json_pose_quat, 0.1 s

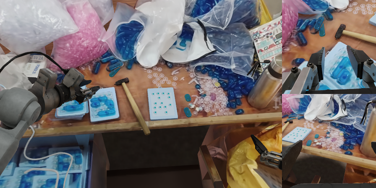R 420 -320 176, 92 27 -27, 29 -96 1, 100. L 657 161 98, 61 -50 -61, -67 -74 -6, 34. Camera 103 40 837, 57 -4 -82, -7 -100 0
{"right": {"position": [0.420, -0.320, 0.176], "rotation": [0.084, -0.788, -0.119, -0.598], "gripper": 0.100}, "left": {"position": [0.657, 0.161, 0.098], "rotation": [0.131, 0.832, -0.335, 0.422], "gripper": 0.034}}

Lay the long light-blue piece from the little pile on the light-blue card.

{"left": {"position": [0.708, 0.144, 0.082], "rotation": [0.136, 0.836, -0.365, 0.386], "gripper": 0.033}}
